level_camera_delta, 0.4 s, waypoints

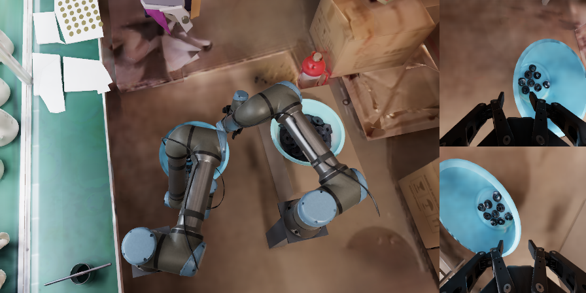R 48 1742 771, -20 91 -36, 94 29 19, 61. L -127 1739 486, -28 92 27, -3 -29 96, 62. Camera 2011, 0 92 38, 100 0 0

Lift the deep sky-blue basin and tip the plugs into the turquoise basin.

R498514494500500500501 L498514502500500500499
